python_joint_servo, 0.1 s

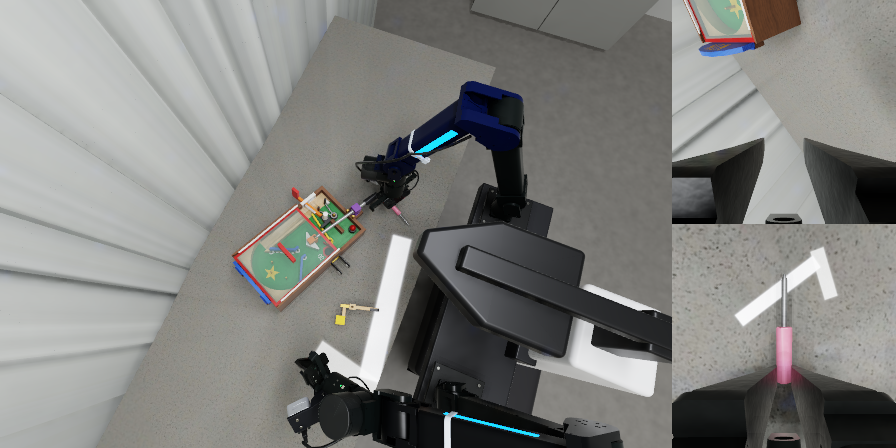R joints 7 119 55 -32 -3 37, 272 -189 16, -14 9 -99, 49 87 1, 12. L joints 17 67 30 -2 14 -46, 327 310 217, 77 1 -64, -54 54 -64, 30. Camera 303 190 962, 11 -26 -96, -92 -39 0
right.servo_j([0.125, 2.075, 0.963, -0.555, -0.055, 0.646])
right.gripper.move(0.012)
left.servo_j([0.305, 1.174, 0.520, -0.043, 0.241, -0.799])
left.gripper.move(0.030)

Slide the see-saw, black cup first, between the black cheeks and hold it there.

right.servo_j([0.126, 2.061, 0.962, -0.569, -0.055, 0.647])
right.gripper.move(0.000)
